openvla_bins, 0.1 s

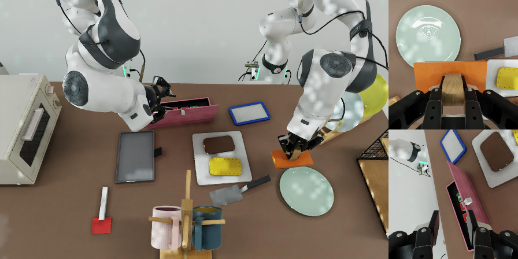R -75 -86 843, 50 -2 87, -22 96 15, 38. L 317 79 866, -1 65 76, -100 7 -7, 25. Camera 894, 3 -59 -81

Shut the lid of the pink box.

129 129 129 130 126 131 110 133 131 126 128 128 128 1
